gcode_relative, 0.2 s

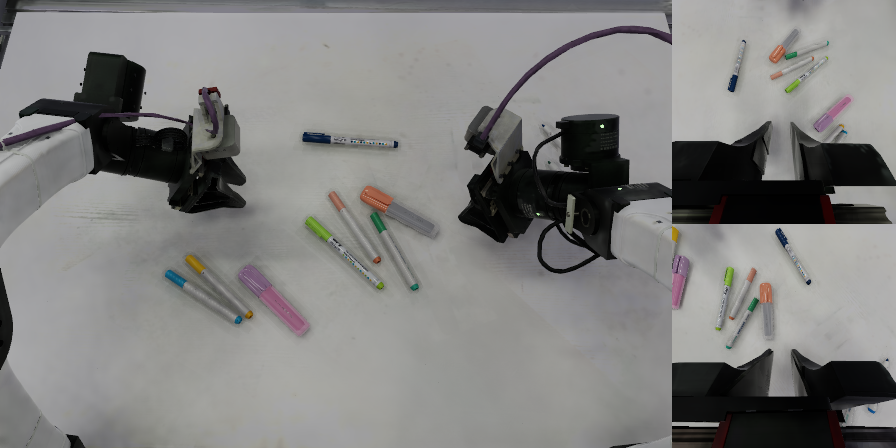R 358 -173 72, 42 66 -63, 83 -56 -4, 26. L 369 137 95, 7 -85 -52, -100 -9 2, 32. Camera 4 1 802, 41 1 -91, 1 -100 -1

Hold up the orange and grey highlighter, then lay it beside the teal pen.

T1 G91 G1 X-1.8 Y11.3 Z-2.6 A0.0 B-0.1 C0.4 S25.5
T2 G91 G1 X-0.9 Y-1.2 Z0.5 A0.2 B-0.1 C-0.3 S32.2
